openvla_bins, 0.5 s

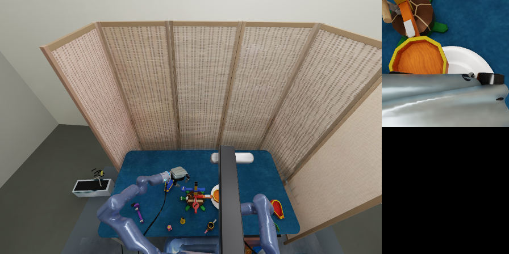R 243 479 1217, -54 52 66, 37 -55 74, 3, tips -30 91 125, -28 118 126, -28 83 92, -42 84 79, -72 97 93. L -59 374 1083, 21 92 34, 79 -37 49, 42, tips 18 77 126, 15 140 128, 15 85 84, 29 85 71, 58 99 87. Camera 1302, 0 -70 -72

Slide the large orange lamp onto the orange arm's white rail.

123 126 128 136 126 128 0 128 128 128 128 128 128 128 128 128 128 128 128 128 128 128 128 128 128 128 128 128 133 128 128 128 128 128 128 128 128 128 128 128 128 128 128 128
